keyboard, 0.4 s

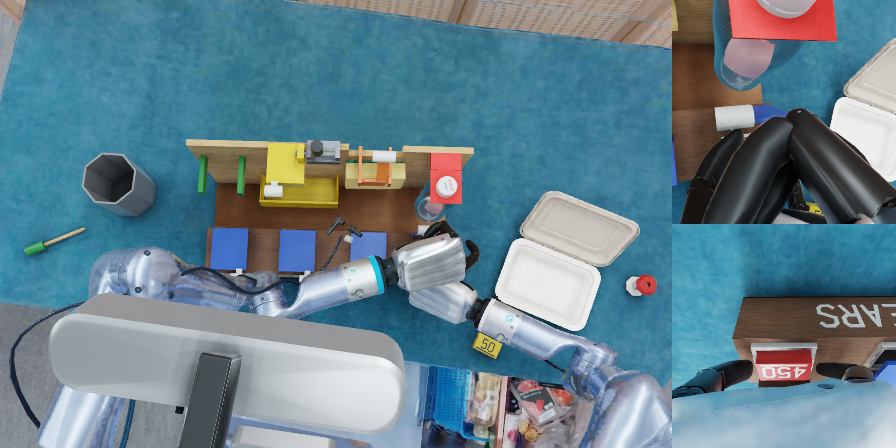R 168 1029 103, 1 89 45, -100 0 3, 54, tips -19 87 126, -34 127 145, -35 76 91, -47 74 74, -60 69 60. L 179 922 133, 36 86 35, 93 -34 -13, 59, tips 12 86 130, 30 131 150, 31 83 91, 43 85 73, 56 79 58. Camera 1107, 0 98 17, 100 0 0

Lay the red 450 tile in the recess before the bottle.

R> d27 r27 s38 z8 thumb 0 -1 1 index 0 1 0 L> z5
